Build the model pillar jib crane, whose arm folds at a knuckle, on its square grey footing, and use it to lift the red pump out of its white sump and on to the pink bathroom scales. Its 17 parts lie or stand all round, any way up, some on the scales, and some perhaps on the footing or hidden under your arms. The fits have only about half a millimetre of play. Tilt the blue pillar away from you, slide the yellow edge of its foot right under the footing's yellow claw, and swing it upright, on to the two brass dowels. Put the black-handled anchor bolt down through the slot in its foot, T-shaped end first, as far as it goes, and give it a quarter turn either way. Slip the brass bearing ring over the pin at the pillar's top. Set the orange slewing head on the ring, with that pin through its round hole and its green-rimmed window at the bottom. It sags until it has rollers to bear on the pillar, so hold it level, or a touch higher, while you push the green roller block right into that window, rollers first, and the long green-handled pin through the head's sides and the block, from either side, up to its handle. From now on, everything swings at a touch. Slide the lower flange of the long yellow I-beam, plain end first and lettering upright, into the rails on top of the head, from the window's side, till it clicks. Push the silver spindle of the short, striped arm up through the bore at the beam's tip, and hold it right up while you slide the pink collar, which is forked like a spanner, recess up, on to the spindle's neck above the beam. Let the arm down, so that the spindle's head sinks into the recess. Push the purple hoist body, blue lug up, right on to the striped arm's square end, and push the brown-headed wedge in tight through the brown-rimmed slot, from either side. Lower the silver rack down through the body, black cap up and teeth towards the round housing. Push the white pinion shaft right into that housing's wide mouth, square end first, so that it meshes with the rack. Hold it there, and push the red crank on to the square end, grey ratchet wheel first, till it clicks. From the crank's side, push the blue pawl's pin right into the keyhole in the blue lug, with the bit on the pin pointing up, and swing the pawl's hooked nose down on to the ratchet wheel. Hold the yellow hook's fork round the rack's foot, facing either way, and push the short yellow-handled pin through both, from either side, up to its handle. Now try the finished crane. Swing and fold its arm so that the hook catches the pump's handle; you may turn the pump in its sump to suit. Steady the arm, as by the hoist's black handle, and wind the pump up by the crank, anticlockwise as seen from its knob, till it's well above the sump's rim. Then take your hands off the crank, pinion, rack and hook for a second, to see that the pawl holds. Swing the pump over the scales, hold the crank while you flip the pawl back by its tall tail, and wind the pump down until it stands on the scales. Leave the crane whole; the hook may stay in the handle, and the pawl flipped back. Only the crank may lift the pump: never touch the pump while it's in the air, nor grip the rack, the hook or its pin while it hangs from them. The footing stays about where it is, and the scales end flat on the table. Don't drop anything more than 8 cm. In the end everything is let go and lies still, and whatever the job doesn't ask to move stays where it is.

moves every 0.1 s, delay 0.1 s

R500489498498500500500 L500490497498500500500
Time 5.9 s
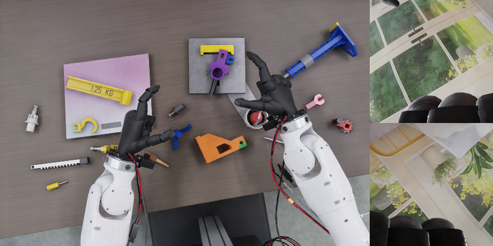C586 R539746294403504525476508403093e608730176 L489737272595493532469510594091e445728145

R501477495496500501500 L501479494496500499500
R502457492494500502500 L502461490494500499500
R502447489492500502500 L503451487491501498500
R501438488492500503494 L503443485492501498500
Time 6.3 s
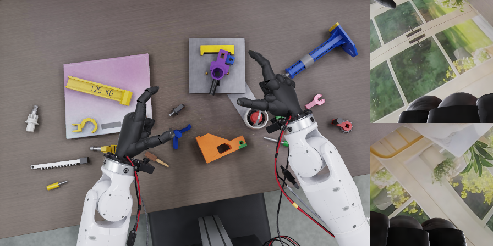C586 R539735292403505525475499403093e610729174 L489728269594494533469520593091e442726142

R502439488492500503494 L502442485492500499500
R512445490490500503495 L487452496488501502492
R521451492489501503500 L473461507486502505492
R531469497489501503495 L466469512488500506494
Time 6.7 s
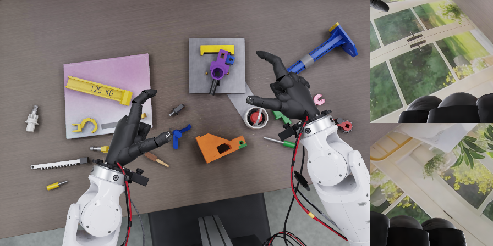C586 R542714287403505524475481405085e614727175 L487709266595501532470538588085e435722143

R535484500489501503500 L469474509490500505500
R536494502489502502500 L473481507490500504500
R536495501488501502500 L470483507489500503500
R538496501486501503500 L469483506488500503500
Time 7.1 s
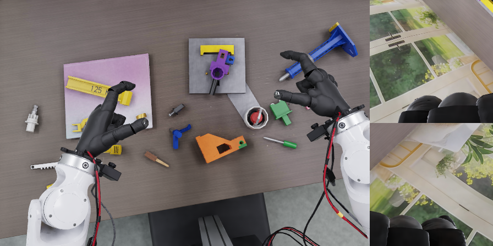C586 R555708286403505523476463410080e620724177 L475701268595512530469551580080e424715153

R533495502489502502500 L471485507490499503500
R532494502489502502500 L471485505489499502500
R534494500486501503500 L467487502486499501500
R531494502489501502500 L471487503490498502500
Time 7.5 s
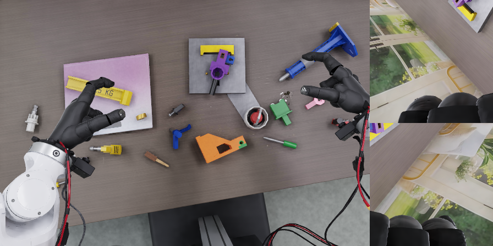C586 R568707285403505523478445419080e625719179 L464696270594520526467564569080e416705160

R529494502490501502500 L471489501490498501500
R531495500487501503500 L469491497487499500500
R528495502489502502500 L469491500489498500500e483466503
R526495501489502502500 L470492497489497499500e486468499
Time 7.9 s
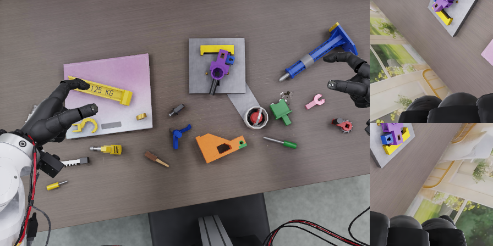C586 R580706285403505523479431431080e632713182 L452692269594525524466575557080e409694164

R526495499487501503500 L466495493487497498500
R526495501488501502500 L468495494489497498500
R524495501489501502500 L468497492490497498500
R523496499488501503500 L467499488489497496500
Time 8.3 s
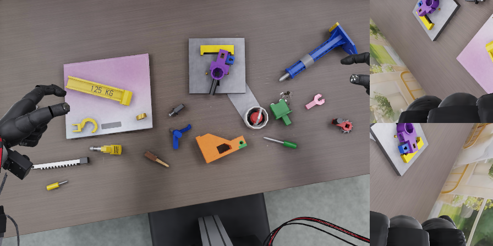C586 R589704284403506523482419444080e638705185 L440690266594526523466584543080e404683163

R523496499488501503500e517471504 L464499488489496496500
R522497499488501502500e517469504 L466501486490496496500
R523499499487501501500 L467502484491496495500
R521498498487500502500 L467504482492496495500e496482489
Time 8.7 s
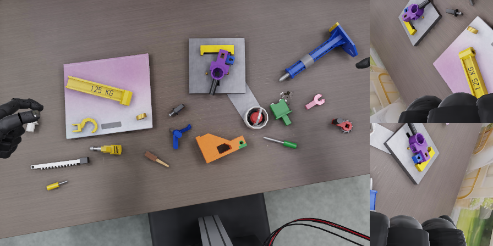C586 R598703283403505523485410459080e644695187 L427691260594524523470591528080e403676161

R513498500493501501500 L479503490495498497500e497485492
R512498500492501501500 L480504488495498497500
R514498498489500503500 L477506482494498494500
R519496499488501502500 L469508478494496494500
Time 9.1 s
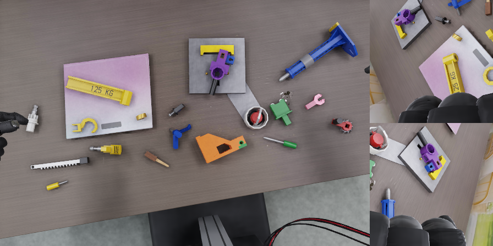C586 R605702282403505523489404475080e647685189 L416692253595519524477596518080e401671158

R512498499492501501500e507472502 L481506487496498496500
R514497498491501501500e506470503 L484508485496498496500
R520499496488501501500 L483509481497498495500
R520496498489501502500 L478512479496497495500
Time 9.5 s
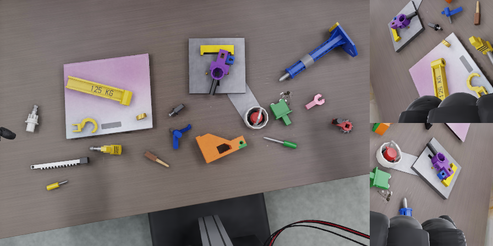C586 R609701281403506522491401487080e649677191 L409694248596514525482598513080e401669155

R511496500494501501500 L487508488497499497500
R510494499 L495503496
R513495495e504484495 Le500495499
R515496495e504483494 Le500494498
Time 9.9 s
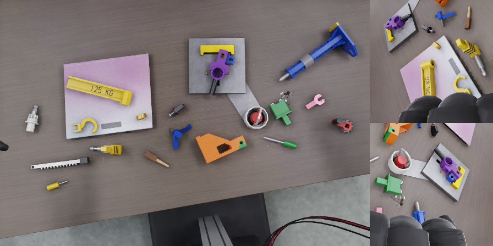C586 R615699280403505522493400495080e649674194 L405697243596511526486599509080e401667153

R514498495
R509498496
R507498496
R507499496
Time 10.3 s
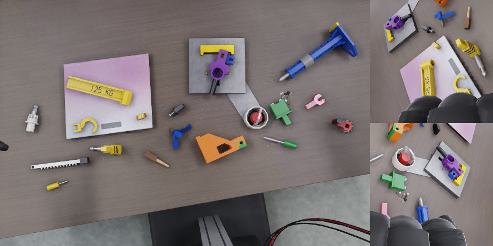C586 R619698278403506523492400495080e650669192 L405697243596512526485599509080e401666153

R507498497
R507498497499500501500
R505499498
R503500499
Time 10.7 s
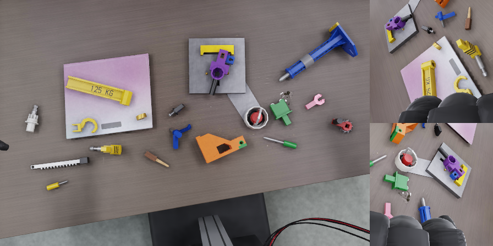C586 R622697277403506523493400495080e650668191 L405697243596511526486599509080e401666153

hold
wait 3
L509507500501499502489
L518513500502498504489
L527521499501499505491
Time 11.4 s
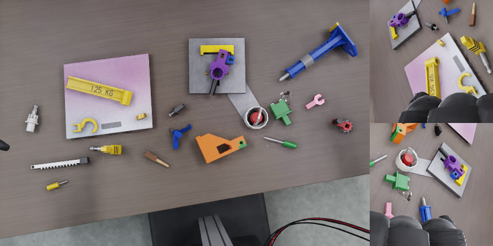C586 R622697277403506523493400496080e650668191 L406698244595512528484598512071e401664150

L531525500501499505495
L532525501501499505500
L532524501501499505494
L532523503501499505494
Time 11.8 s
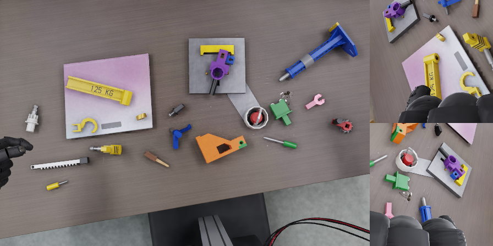C586 R622697277403506523493400496080e650668191 L417706246593518533476596515062e402658144

L533524504502499505500
L522515501
L522515501500500502493
L525518506502498504493
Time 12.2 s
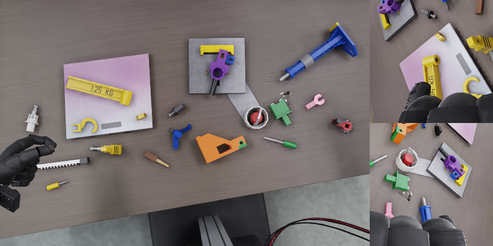C586 R622697277403506523493400496080e650668191 L427713248591523536470594517055e402656143

L534522506502499504500
L523514502
L523514503501500502500
L526518508503498504500
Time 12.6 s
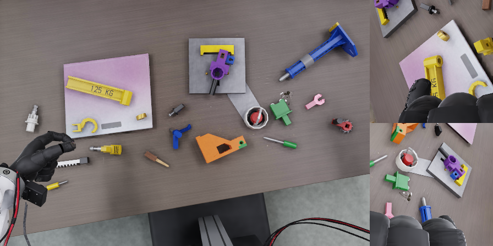C586 R622697277403506523493400496080e650668191 L436719251588526539464591519050e402658144

L535522507502499504500
L524514504
L523514505501500502500
L525518510503498504500
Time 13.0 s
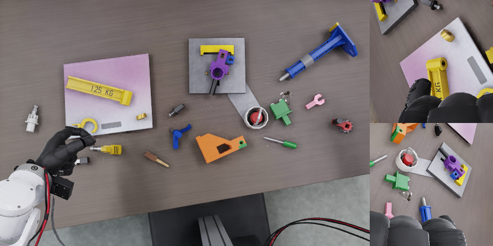C586 R622697277403506523493400496080e650668191 L445726254585530543458588521050e401663147

L535521509502499504500
L523513504
L523512505501500502500
L524517511502498504500
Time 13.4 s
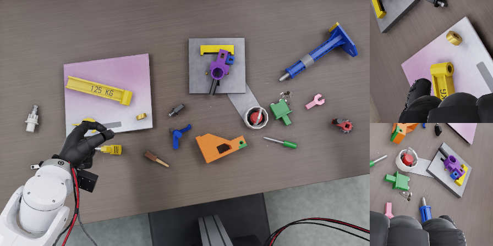C586 R622697277403506523493400496080e650668191 L454732258582533547452585523050e402671153

L535521511502499503500
L522513506
L522513507501500502500
L523516513503498505500
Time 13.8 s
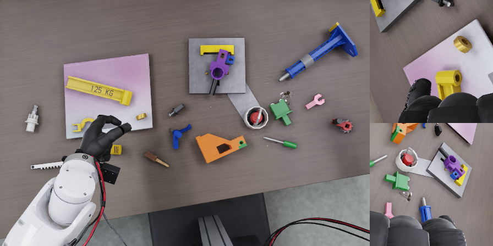C586 R622697277403506523493400496080e650668191 L462738263579536550448582524050e404680160

L532520513503498504500
L520514507
L519514508501500502500
L521516515502498505500
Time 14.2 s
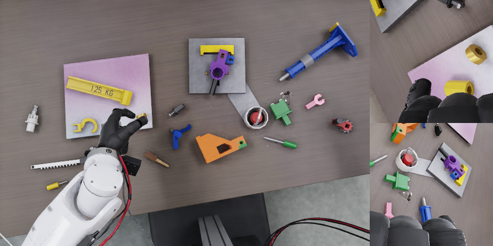C586 R622697277403506523493400496080e650668191 L471744268575538554442577526050e408691168

L530519516502498504500
L520512510e512511519
L518513510501499502500e511507519
L521514516502499504500
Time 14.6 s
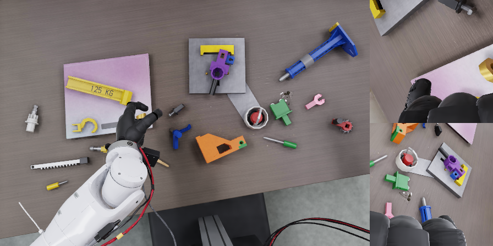C586 R622697277403506523493400496080e650668191 L479750273572540557438574526050e415699176

L530518517502499503500
L518512510
L519512510
L523514515e518506522
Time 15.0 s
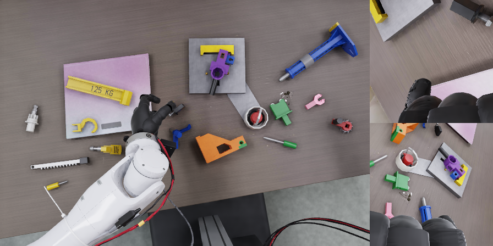C586 R622697277403506523493400496080e650668191 L488755279569541559435571527050e422704183

L530517516e523507525
L517510510
L517511510
L522514516
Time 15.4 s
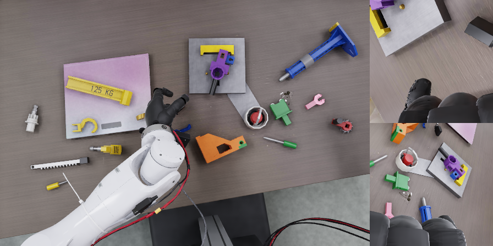C586 R622697277403506523493400496080e650668191 L496761284569541559435571527050e429707190

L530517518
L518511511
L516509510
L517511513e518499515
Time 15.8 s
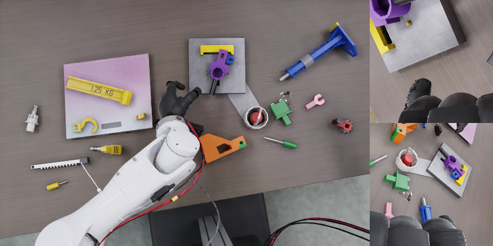C586 R622697277403506523493400496080e650668191 L505766290569541559435571527050e438710196

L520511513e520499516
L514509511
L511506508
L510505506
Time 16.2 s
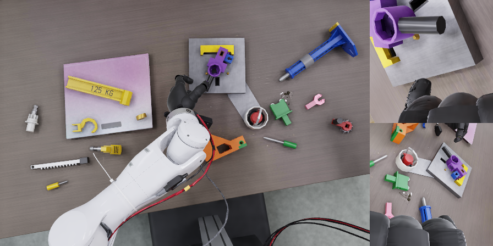C586 R622697277403506523493400496080e650668191 L511770294569541559435571527050e445710201

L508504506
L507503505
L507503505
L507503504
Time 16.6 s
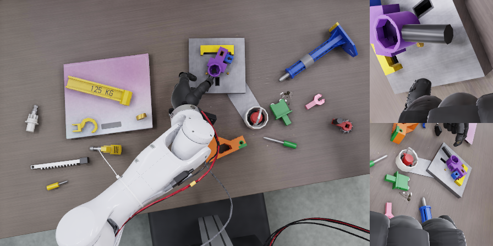C586 R622697277403506523493400496080e650668191 L513772297569541559435571527050e448710203

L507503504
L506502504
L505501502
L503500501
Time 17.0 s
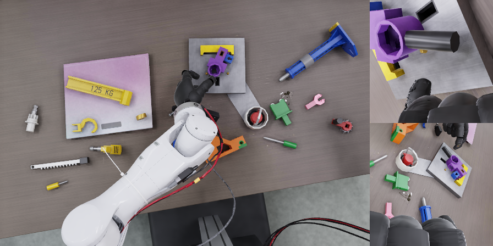C586 R622697277403506523493400496080e650668191 L515773298569541559435571527050e451710204

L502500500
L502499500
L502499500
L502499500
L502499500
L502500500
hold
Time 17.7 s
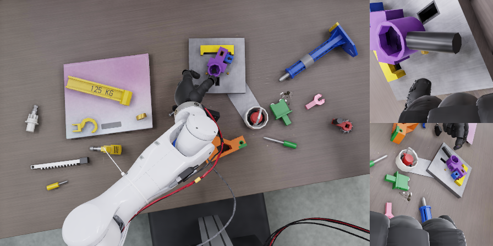C586 R622697277403506523493400496080e650668191 L515773298569541559435571527050e451710204

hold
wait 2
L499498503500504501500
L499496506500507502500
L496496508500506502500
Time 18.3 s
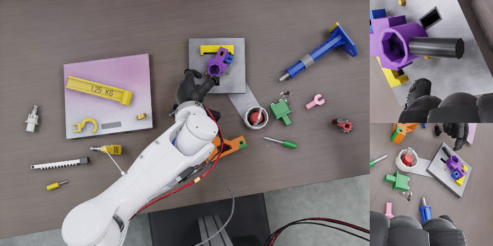C586 R622697277403506523493400496080e650668191 L516772299572541556436571530050e451709205

L496497507500505502500
L496497506500505502500
L496496507500505502500
L496497506500504502500
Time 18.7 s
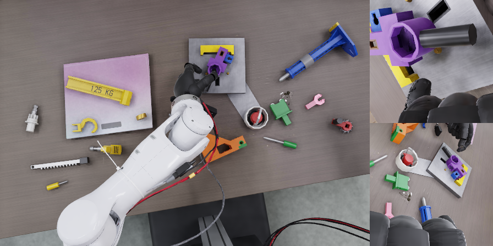C586 R622697277403506523493400496080e650668191 L516771301575543550437569535050e450706207

L497499503
L497501500
L498501500
L498501500
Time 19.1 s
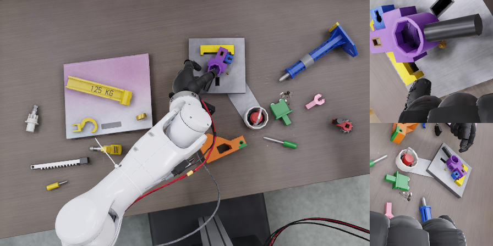C586 R622697277403506523493400496080e650668191 L515770303576544548437568537050e449704208

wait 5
L502511499500500499480
L503522498500500499480
L507527494499500500494
L510524493
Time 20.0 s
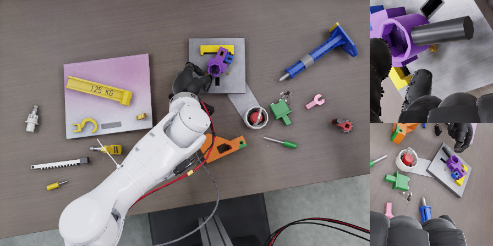C586 R622697277403506523493400496080e650668191 L515775302576543548437569537029e451705208

L511516495
L510512495
L506506498500500499491
L503504498500500499491
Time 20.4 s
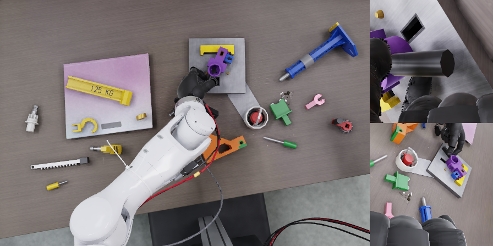C586 R622697277403506523493400496080e650668191 L519781301576544548437569537027e455708208

L501502500501500500493
hold
L502500499
L502500499
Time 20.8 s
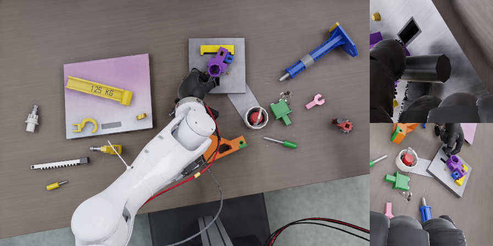C586 R622697277403506523493400496080e650668191 L519782301576543548437569537017e456708207

L502500499
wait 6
L500500500500500500484
L500500500500500500484
L500500500500500500488
